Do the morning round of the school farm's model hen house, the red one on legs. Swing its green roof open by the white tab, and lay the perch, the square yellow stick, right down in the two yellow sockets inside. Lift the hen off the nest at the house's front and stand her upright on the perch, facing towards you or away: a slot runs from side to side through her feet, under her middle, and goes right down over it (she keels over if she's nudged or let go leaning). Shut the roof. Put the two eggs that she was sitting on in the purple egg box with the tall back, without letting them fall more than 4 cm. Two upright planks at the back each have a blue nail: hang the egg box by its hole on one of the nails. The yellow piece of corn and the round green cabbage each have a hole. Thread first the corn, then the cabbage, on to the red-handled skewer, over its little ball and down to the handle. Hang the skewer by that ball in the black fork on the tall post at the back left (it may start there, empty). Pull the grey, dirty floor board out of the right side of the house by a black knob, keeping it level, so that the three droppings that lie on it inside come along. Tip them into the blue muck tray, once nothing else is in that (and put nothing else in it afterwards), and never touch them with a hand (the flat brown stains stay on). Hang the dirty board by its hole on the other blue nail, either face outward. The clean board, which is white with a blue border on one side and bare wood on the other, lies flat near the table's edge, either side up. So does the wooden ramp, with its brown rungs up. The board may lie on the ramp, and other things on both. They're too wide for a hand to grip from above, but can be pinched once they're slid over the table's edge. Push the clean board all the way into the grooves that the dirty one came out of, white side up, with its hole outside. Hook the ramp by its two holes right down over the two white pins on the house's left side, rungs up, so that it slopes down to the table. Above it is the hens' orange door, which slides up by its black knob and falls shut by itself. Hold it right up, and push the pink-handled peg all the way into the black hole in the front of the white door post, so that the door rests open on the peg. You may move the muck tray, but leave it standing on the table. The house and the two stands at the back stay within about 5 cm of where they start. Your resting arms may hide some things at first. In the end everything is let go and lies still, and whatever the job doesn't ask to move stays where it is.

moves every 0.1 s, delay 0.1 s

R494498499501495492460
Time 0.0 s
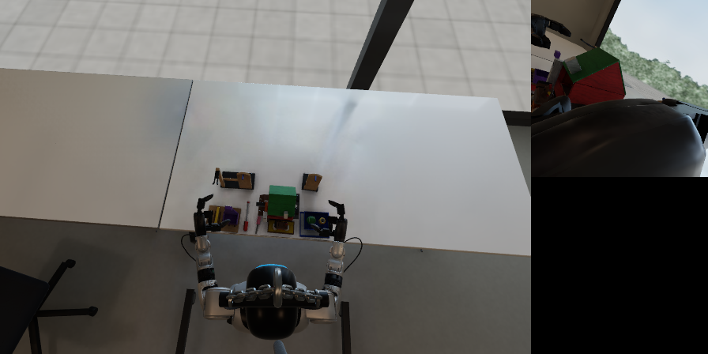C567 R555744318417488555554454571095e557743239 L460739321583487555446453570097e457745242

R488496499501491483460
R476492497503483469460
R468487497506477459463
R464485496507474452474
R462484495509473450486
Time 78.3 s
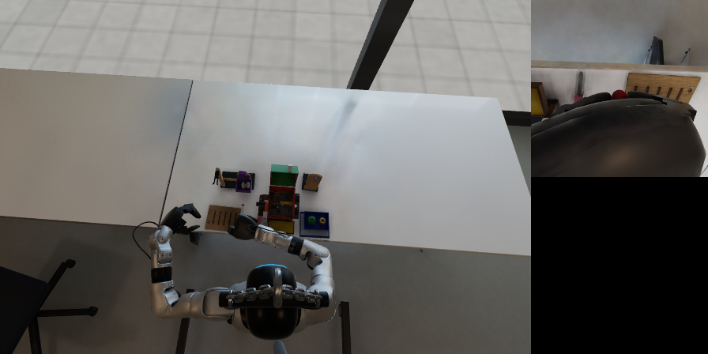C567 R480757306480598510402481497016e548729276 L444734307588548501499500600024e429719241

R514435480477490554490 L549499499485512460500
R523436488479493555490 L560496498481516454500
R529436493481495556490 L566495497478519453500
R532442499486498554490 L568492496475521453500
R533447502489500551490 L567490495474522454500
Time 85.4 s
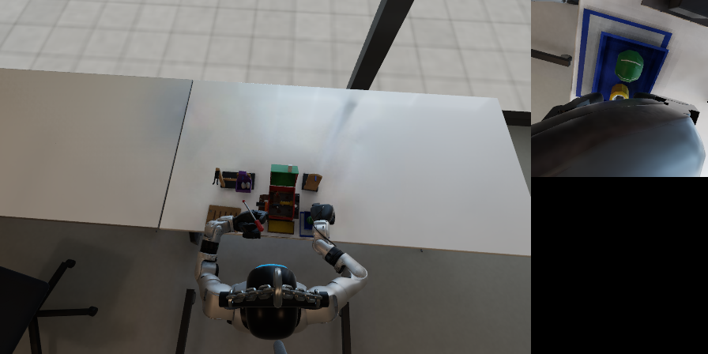C567 R561766318513599495482508598033e573724262 L497716302538413470582517555016e452737264

R510499503501504495500
R506497503502502497500
R506496503502501498500
R505496503
R504496503
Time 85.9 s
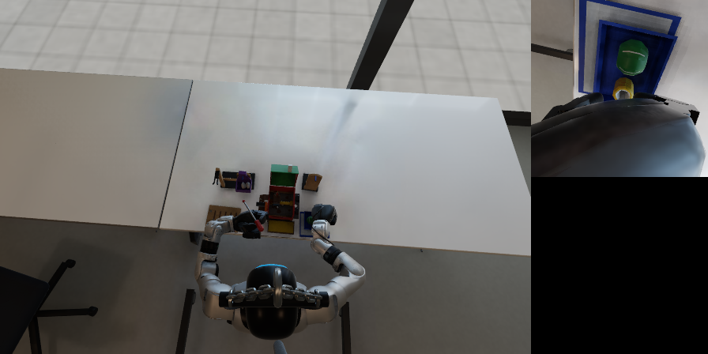C567 R563768318518598492487510599033e572725263 L497716302538413470582517555016e452737264

R503497503
R503497502
R502498501
hold
hold
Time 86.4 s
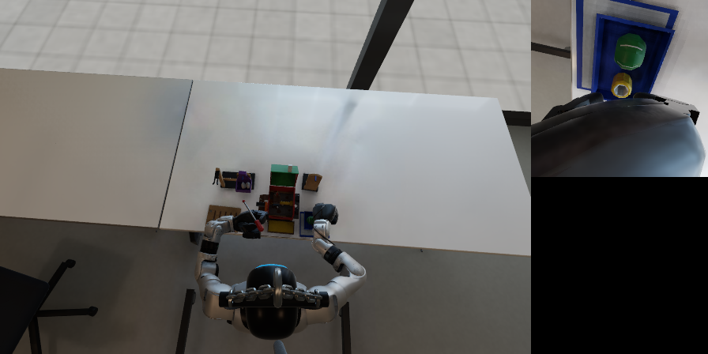C567 R564767318518598494487509599033e573725263 L497716302538413470582517555016e452737264

hold
R500507501
R499512501
R500513501
R500512499
R499512498
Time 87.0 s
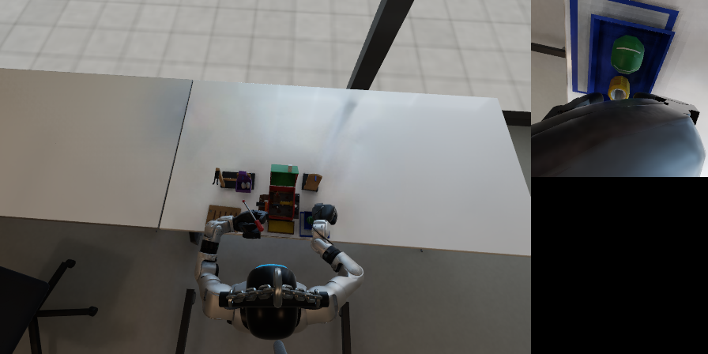C567 R564769319519598495487508599033e571726263 L497716302538413470582517555016e452737264

R498512498
R498509498
R499509498
R498510497
R498509497
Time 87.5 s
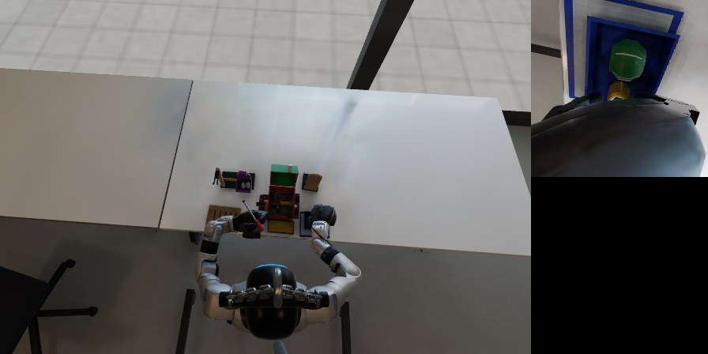C567 R564773319519598495487508599033e570728263 L497716302538413470582517555016e452737264

R499506497499500500465
R499504498499500500465
R498503498499500500478
R498503498499500500480
R498503498499500500480
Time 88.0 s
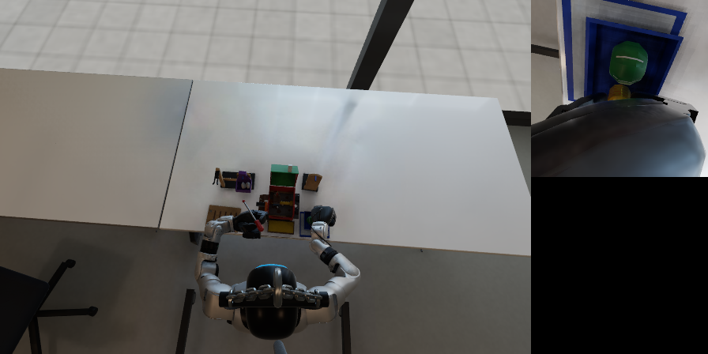C567 R564774319519598495487507599024e569729263 L497716302538413470582517555016e452737264

R498503498499500500480
R498503498
R498503498
R499503498
R499503498
R498503498
R498503498
R499503498
R499503498
R498492498 L501504500506501505490
R498482498498499501490 L503509499512502511490
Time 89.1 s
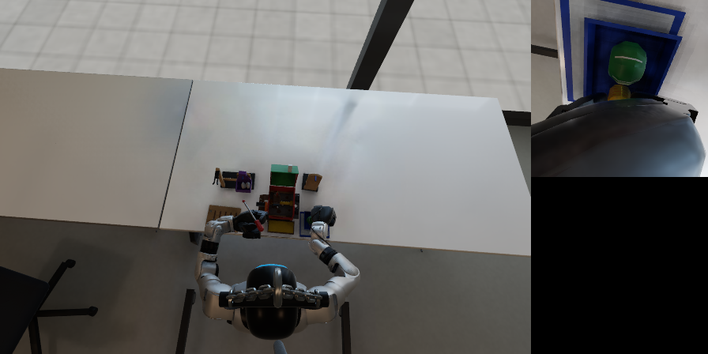C567 R564774318519598495488508599024e570728263 L497716302539413469582517555016e452737264

R495465500498490504490 L505518498523504521490
R494452504499482507490 L506524497531506526490
R484442504498472512490 L506530497538508530490
R472437504498465514490 L506534497541510531490
R461435502501462514490 L504536497543513530490
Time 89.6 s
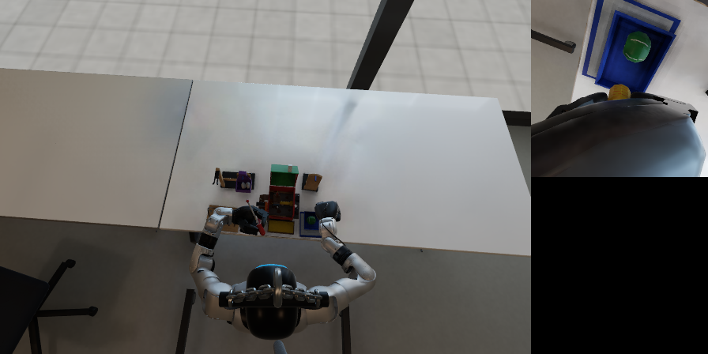C567 R564757319514599494467511594024e578717261 L499724300557449435581520556016e449731269

R455436500503462513490 L503536497543516530490
R450439496505463512490 L501533498540517527490
R449442495506463510490 L500531499537517525490
R446446491506464508490 L500525500531516520490
R446450489506465506490 L500521501526514518490
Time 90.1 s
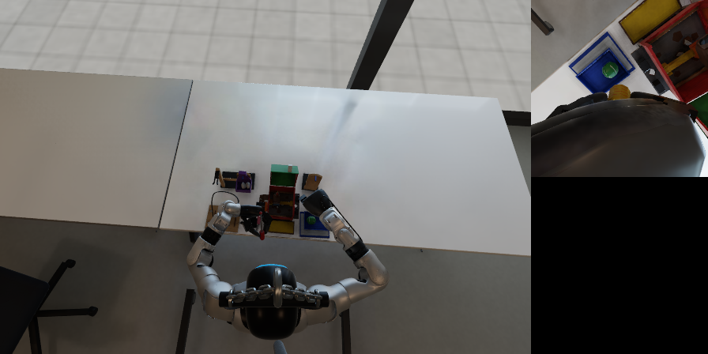C567 R545731320500600504421497561024e581705262 L501738296544517412586520546016e448727273

R445456486504465505490 L499515502520510513490
R445460484503465505490 L499511503515507510490
R449468481500467504490 L499505504509503505490
R453476479497469504490 L500501504505501502490
R462485479494474504490 L500499504503500500490
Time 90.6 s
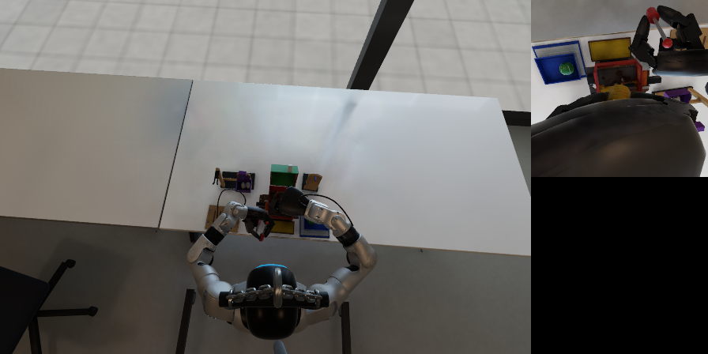C567 R519714315490599508401489511024e574702274 L501744295527541413589524539016e448725275

R469491479492477504490 L500498504
R480495483492484504490 L500498504
R485495487493488504490 L500498504
R493495493496494503490 L500498504
R496494497498497503490 L500499503
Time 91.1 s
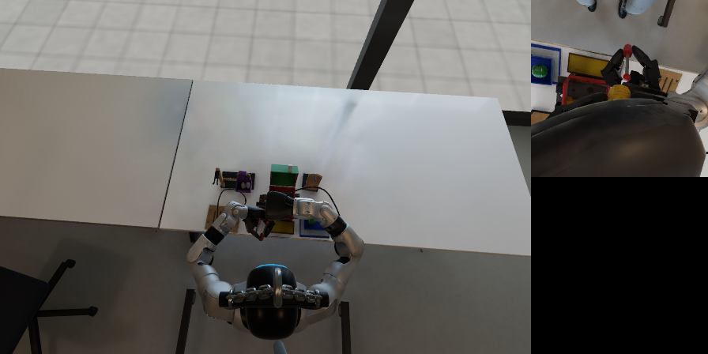C567 R507712309486599495402485484024e566702281 L501744295527543414589523539016e449725275

R499494499 L500499502
R498493499
R498494499
R498494499
R499495499
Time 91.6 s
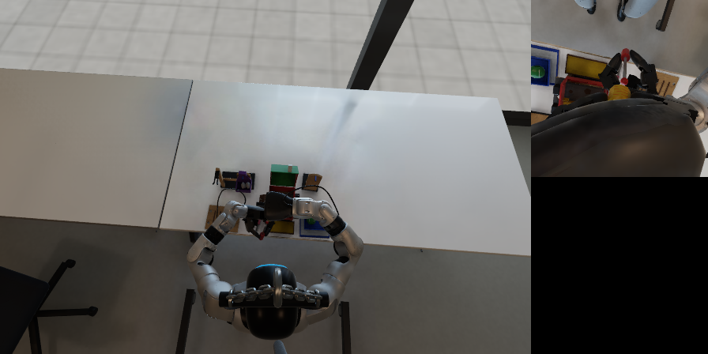C567 R506712308485599493403484483024e566702281 L501744296527544414589523540016e449725275

R499495500
R499497500
hold
hold
hold
